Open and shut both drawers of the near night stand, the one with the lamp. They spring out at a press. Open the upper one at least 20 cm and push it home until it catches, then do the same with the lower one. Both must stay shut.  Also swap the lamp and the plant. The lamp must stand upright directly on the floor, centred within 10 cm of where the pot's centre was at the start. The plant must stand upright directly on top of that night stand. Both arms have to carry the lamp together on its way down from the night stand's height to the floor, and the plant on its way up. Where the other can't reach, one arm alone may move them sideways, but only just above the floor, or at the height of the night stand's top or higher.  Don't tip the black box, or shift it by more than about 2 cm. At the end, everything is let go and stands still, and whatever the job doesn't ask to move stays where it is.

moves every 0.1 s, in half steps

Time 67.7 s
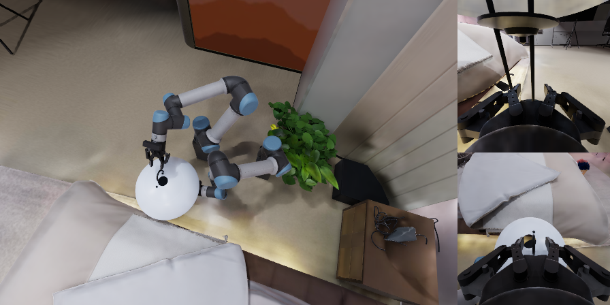C565 R402794365480573435404500529050 L419897362407533519521502598055

R597432479516482499500 L668648465483510407500
R611454470518478499500 L700620462483508409500
R620468464520478499500 L726594458483508413500
R622476462520476499500 L748564457486506419500
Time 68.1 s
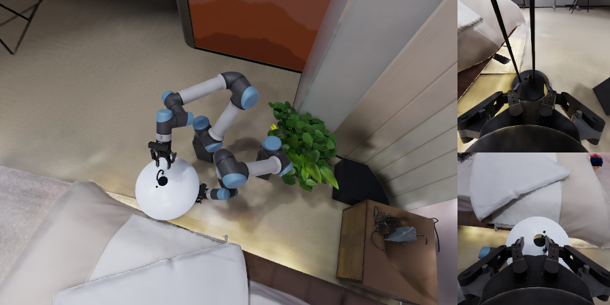C565 R414788362486578439402499521050 L439910356425564517525503597055

R624480459522476499500 L762544458486504423500
R626482457522476499500 L768528460488504427500
R626484457522476499500 L772518462488504431500
R628488455520476499500 L774510464493506434500
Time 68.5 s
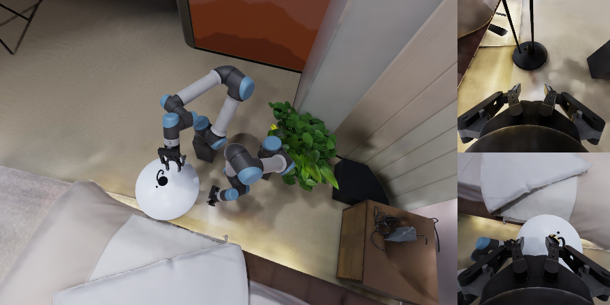C565 R429787357493584446401498511050 L468912350447584513527502596055

R628490455520476499500 L775504466497506436500
R630498453520474499500 L775498470503506440500
R632504453520474499500 L773492472507508444500
R634514451520474497500 L773484478515508447500
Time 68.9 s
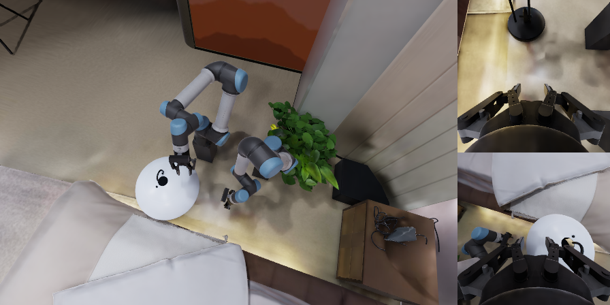C565 R444788352499588453400499500050 L499910343468594512529498596055

R636524449518476497500 L771480480519508451500
R635536447516476497500 L772472486526508455500
R635548445514478497500 L770466490532508456500
R633562443512478497500 L768462492536510458500
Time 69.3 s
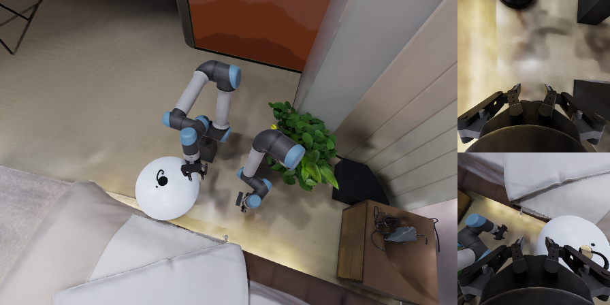C565 R460793346504592460400500491050 L530906339486597519530486594055

R631574443512478495500 L764458494538510462500
R627588441508480496500 L762454494540510464500
R623598442506482496500 L760452494542508464500
R619610442506482496500 L758458497544510464500
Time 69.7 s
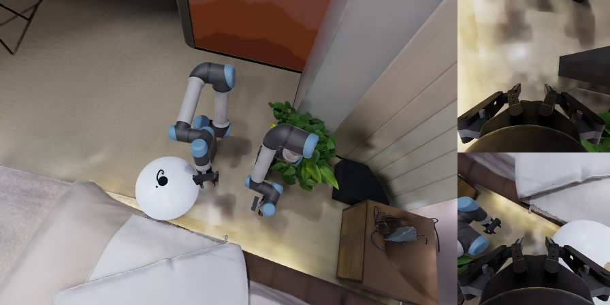C565 R474803339509593465402503482050 L561900336502595533530468590055

R615618444504484494500 L754464497548512463500
R613622444504484494500 L748482501556516463500
R613626444504484494500 L743496503562518465500
R613626444504484494500 L731518508570522464500
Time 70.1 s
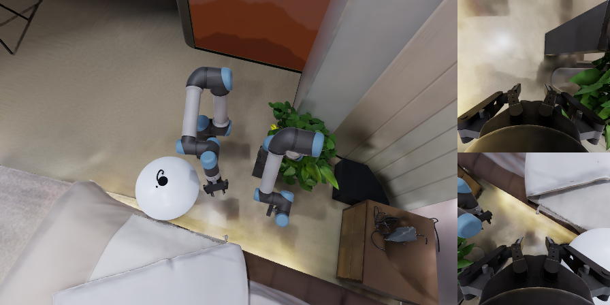C565 R488818332513594467403505476050 L590897333518585549528448580055

R613628444502484494500 L719532511574524466500
R613628444502484494500 L705544513576526466500
R613628444502484494500 L693550514576526468500
R611626446502486494500 L659546514567522474500
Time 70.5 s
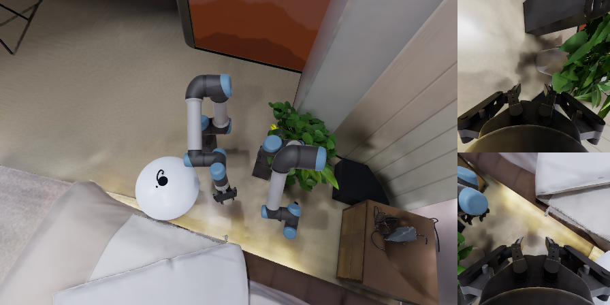C565 R501833325517594469405508470050 L615900332535565568526424560055

R609624446504486494500 L627540515557518479500
R592602455502488496500 L583530516541512486500
R576580462502490496500 L551520515528506493500
R553550473500492496500 L527514517518504495500
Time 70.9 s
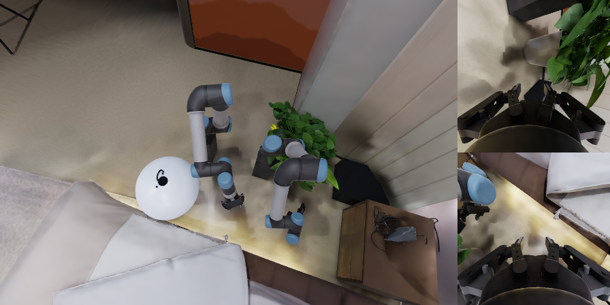C565 R511847320520594472407510465050 L627903332543551575524414545055

R535528482 L513510517512502497500
R521512489 L507510518510500499500
R512502491 L503508518508500500500
R508496494 L501508516508500500500
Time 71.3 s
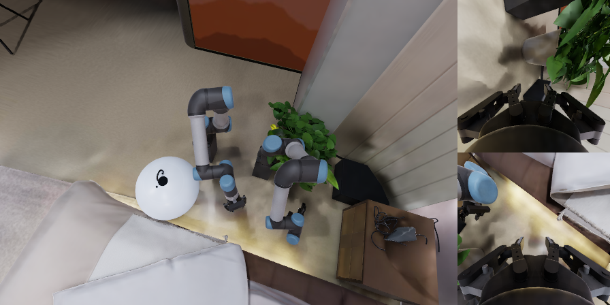C565 R514850319522594472407511464050 L628904333543548576523412542055

R506494494 L501506512
R506494496 L498504508
R504494496 L498502504
R502496498
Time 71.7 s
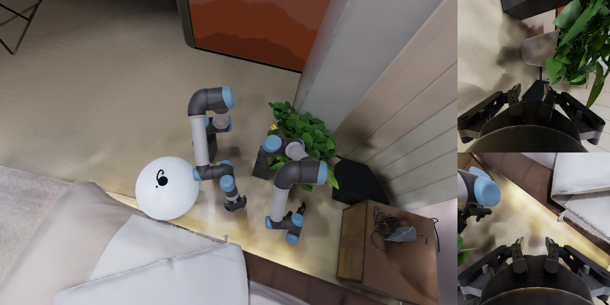C565 R515850318522593472408511463050 L628905335543546577523411540055

hold
hold
hold
hold
hold
L500498496
L500498498
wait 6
L501496512494498504500
L503490524486496509500
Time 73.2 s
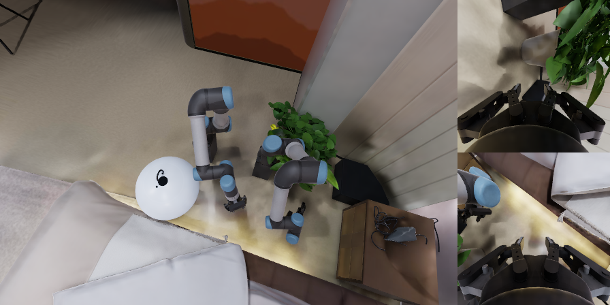C565 R515850318522593472408511463050 L628905334543547577523412541055

L505480554471488518500
L508468584455482526500
L512460610442476535500
L513452628432474542500
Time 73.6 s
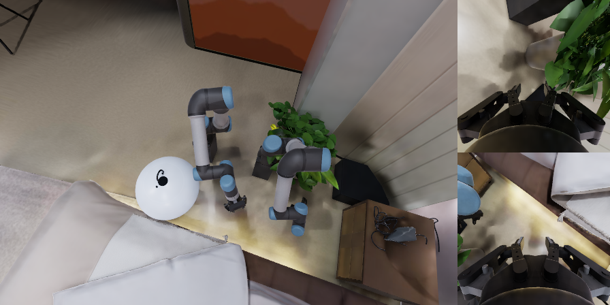C565 R515850318522593472408511463050 L629901343533563570528422556055

L513448638426472546500
L513446641422472546500
L511444644420470546500
L511444644420470546500
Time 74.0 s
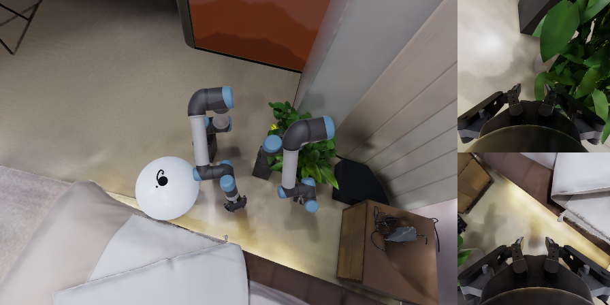C565 R515849318522593472408511463050 L630895360511586549532450580055

L514454647424472544500
L518464653428474542500
L522490647446480531500
L525514641461486522500
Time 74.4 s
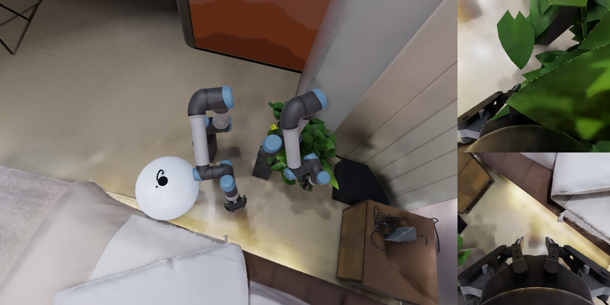C565 R515849318522593472408511463050 L633890377491597523529481594055

L525534627477492513500
L524548615486496507500
L519556591492498502500
L512562573
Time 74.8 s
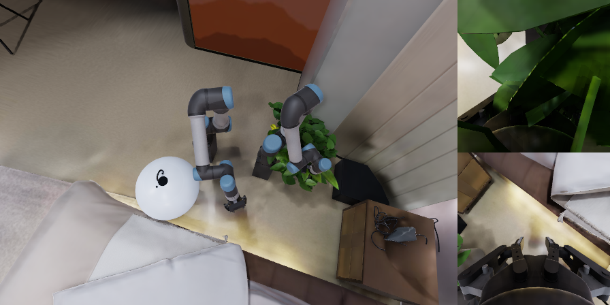C565 R515849318522593472408511463050 L635894390487598515527489596055

L505560552
L500558536
L497552524
L495550518
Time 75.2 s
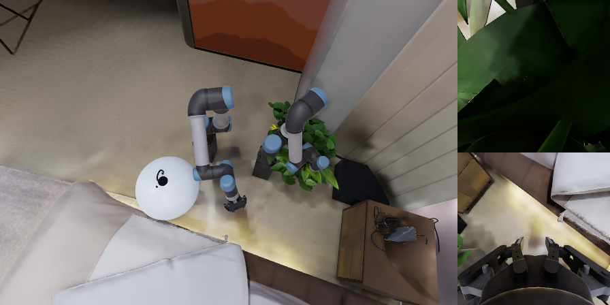C565 R515849318522593472408511463050 L636902395487598514527490596055

L495540512
L497534510
L496524508
L498516506
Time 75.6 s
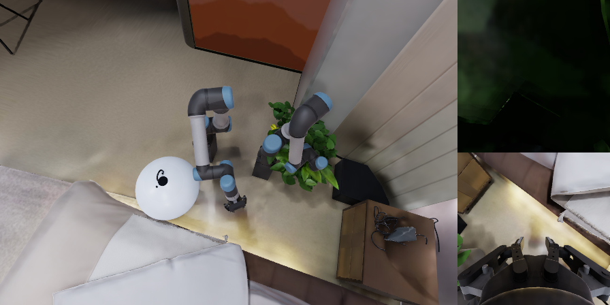C565 R515849318522593472408511463050 L635906396487598514527490596055

L498510506
L498506506
L500504506
L500504504
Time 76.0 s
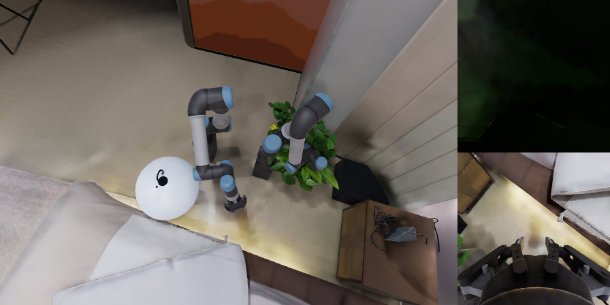C565 R515849318522593472408511463050 L635906397487598514527490596055

L500502504
hold
hold
hold
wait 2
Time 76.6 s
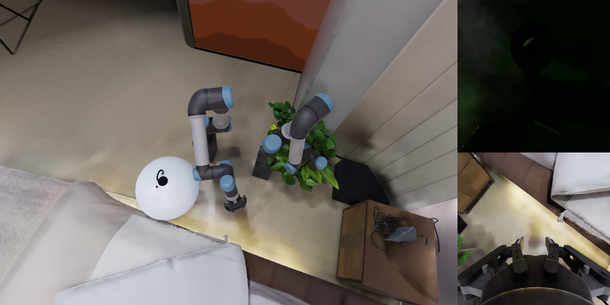C565 R515849318522593472408511463050 L635907397486598514527490596055

L500500500500500500460
L500500498500500500460
L500500498500500500460
hold
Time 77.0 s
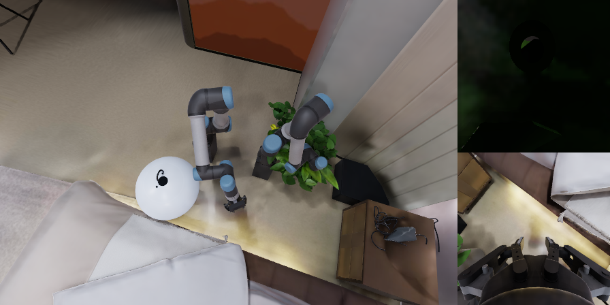C565 R515849318522593472408511463050 L635907397486598514527490596034

L500500498500500500460
L500500498500500500473
L500500498500500500485
L500500498500500500485
